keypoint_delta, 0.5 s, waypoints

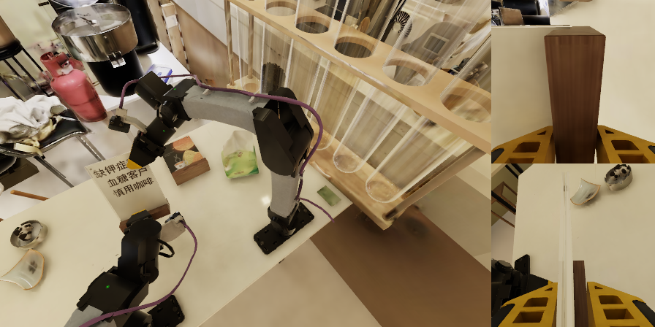R -284 465 320, -69 46 -57, -34 49 80, 14. L -271 592 221, -35 48 80, 22 87 -43, 23. Camera 705, 0 83 56, 100 0 0

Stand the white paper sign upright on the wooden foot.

R499499498495508512505494490 L500500500494481510504520490
